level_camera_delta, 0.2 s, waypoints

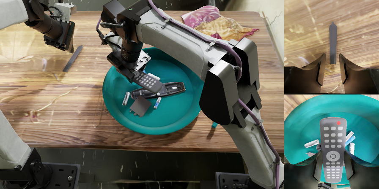R -40 527 332, -20 97 11, 65 5 76, 48. L -302 536 462, 14 90 41, 94 1 -34, 34. Camera 599, -2 90 44, 100 2 0

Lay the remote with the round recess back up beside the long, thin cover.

R508456496502503505455 L507467488494501496540
